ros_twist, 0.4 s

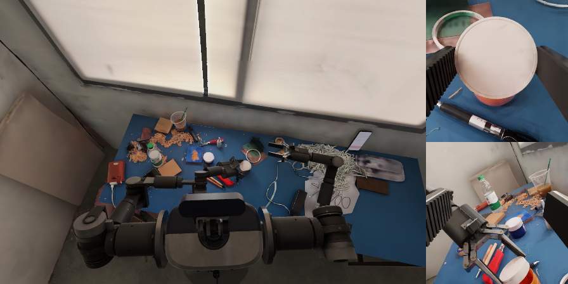R 427 -289 240, 26 97 0, 85 -23 -47, 73. L 401 -184 75, 33 -72 -62, -91 -42 1, 63. Camera -80 -3 1310, 46 0 -89, -4 -100 -1

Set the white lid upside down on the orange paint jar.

right_twist: {linear: {x: 0.000, y: 0.000, z: 0.000}, angular: {x: 0.00, y: 0.00, z: 0.00}}
right_gripper: {position: 0.075}
left_twist: {linear: {x: 0.023, y: -0.017, z: -0.012}, angular: {x: 0.04, y: 0.00, z: 0.00}}
left_gripper: {position: 0.057}
